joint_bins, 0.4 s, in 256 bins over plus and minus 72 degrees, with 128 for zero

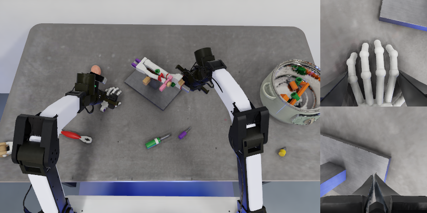R joints 15 135 116 -47 -21 49, 515 -102 58, 24 43 -87, -43 -76 -49, 0. L joints -7 115 71 -11 15 14, 474 203 26, 49 -31 -82, -44 -89 8, 62. Camera -1 4 928, 43 -2 -90, 0 -100 2

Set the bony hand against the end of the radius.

126 118 118 142 129 130 61 128 124 128 126 130 124 62
